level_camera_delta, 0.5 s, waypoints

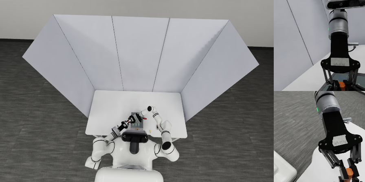R -68 1346 390, -69 71 -16, -50 -30 81, 22. L -77 1326 375, 69 21 69, 63 30 -72, 14. Camera 1504, 1 87 50, 100 -1 0

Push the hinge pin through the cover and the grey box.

R546455513502500501499 L500500500500500500489
